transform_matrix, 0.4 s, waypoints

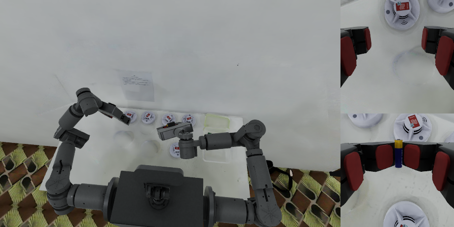R 506 19 65, 51 23 -83, 39 -92 -1, 2. L 526 333 98, 28 -12 -95, -38 -93 1, 106. Camera -135 -40 1271, 53 4 -85, 9 -100 1
right matrix: 0.762 0.395 0.513 0.506 0.323 -0.919 0.227 0.019 0.561 -0.007 -0.828 0.065; gripper: 0.002
left matrix: 0.882 -0.378 0.282 0.526 -0.358 -0.926 -0.120 0.333 0.307 0.005 -0.952 0.098; gripper: 0.106

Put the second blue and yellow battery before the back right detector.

right matrix: 0.761 0.399 0.511 0.507 0.325 -0.917 0.232 0.019 0.561 -0.011 -0.828 0.056; gripper: 0.000
left matrix: 0.882 -0.377 0.283 0.526 -0.357 -0.926 -0.121 0.333 0.307 0.006 -0.952 0.098
